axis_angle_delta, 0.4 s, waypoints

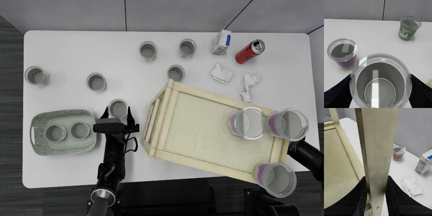R 321 -168 274, 63 65 -42, 72 -69 0, 21. L 366 245 131, 84 -5 -55, -2 -100 6, 64. Camera 307 189 935, 8 -11 -99, -2 -99 11

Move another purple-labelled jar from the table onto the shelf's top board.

right position: 0.0 0.0 0.0; gripper: 1.6
left position: -0.4 0.1 16.7; rotation: 0.28 -0.09 -0.96 10.4; gripper: 5.2
